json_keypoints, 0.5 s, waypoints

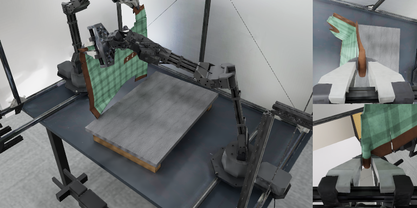R -216 116 450, -21 90 -39, -10 -42 -90, 12. L 114 166 495, 52 -16 -84, 13 -95 27, 12. Camera -827 -729 989, 60 50 -62, 64 -77 0
{"right": {"points": [-190.4, 8.5, 496.5, -214.1, 122.6, 463.9, -217.2, 109.5, 435.4]}, "left": {"points": [51.9, 186.0, 596.0, 115.9, 151.3, 499.3, 111.7, 181.4, 490.9]}}

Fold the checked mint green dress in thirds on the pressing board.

{"right": {"points": [-185.6, -45.8, 488.3, -207.7, 62.3, 439.9, -210.0, 52.3, 422.8]}, "left": {"points": [57.5, 114.5, 548.5, 117.6, 85.3, 448.3, 115.7, 104.7, 443.5]}}
